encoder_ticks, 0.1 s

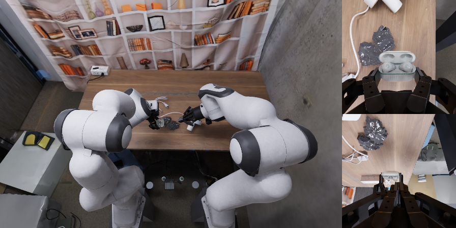R joints 25 -8 -17 -150 68 127 3, 405 -44 211, 1 77 -63, -100 1 0, 1. L joints 26 3 -38 -147 -43 147 65, 431 104 123, -1 -40 -92, -100 -7 4, 57. Camera -152 14 1128, 55 0 -84, 1 -100 0
2330,1962,1858,343,2816,3491,2083,1,2341,2081,1614,373,1564,3722,2785,57

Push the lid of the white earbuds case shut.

2365,2090,1871,408,2953,3464,1985,0,2383,2036,1628,374,1403,3589,2998,17
